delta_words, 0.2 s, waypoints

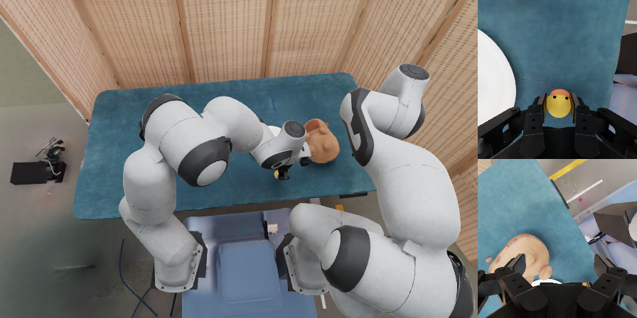R 415 779 486, 0 100 0, -44 0 -90, 85. L 178 1016 495, 0 100 2, 16 2 -99, 29. Camera 1086, 1 88 48, 100 -1 0

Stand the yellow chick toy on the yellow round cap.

R right 0 tipaway 0 L left 25 up 21 away 30 tipnear 1 close 29
